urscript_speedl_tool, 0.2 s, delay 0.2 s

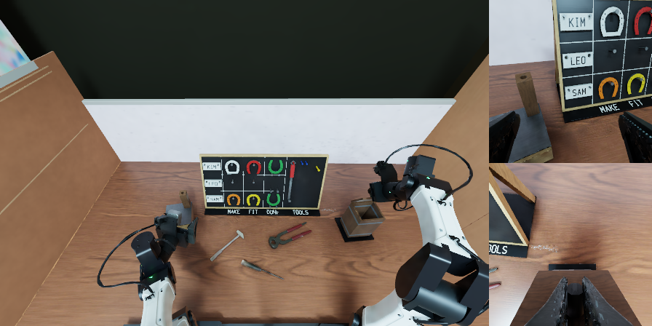R 463 616 442, -5 81 59, 100 -1 9, 14. L -226 650 359, 25 21 95, 97 -1 -25, 81. Camera 849, -1 72 70, 100 2 0

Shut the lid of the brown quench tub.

speedl(in_tool([-0.068, 0.000, -0.021, 0.00, 0.71, 0.00]), a=5) # right
rq_move(224) # right
speedl(in_tool([0.000, 0.000, 0.000, 0.00, 0.00, 0.00]), a=5) # left
rq_move(33) # left
